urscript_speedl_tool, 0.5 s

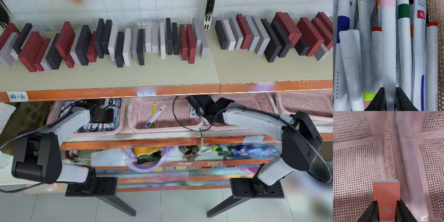R 138 739 494, -4 77 64, 99 10 -6, 18. L -298 797 485, -5 90 43, 100 5 1, 11. Camera 867, -1 84 55, 100 1 0

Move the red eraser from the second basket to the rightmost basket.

speedl(in_tool([0.031, 0.102, -0.007, 0.01, 0.04, 0.03]), a=5) # right
rq_move(255) # right
speedl(in_tool([-0.002, 0.001, 0.003, 0.00, 0.00, 0.01]), a=5) # left
rq_move(255) # left
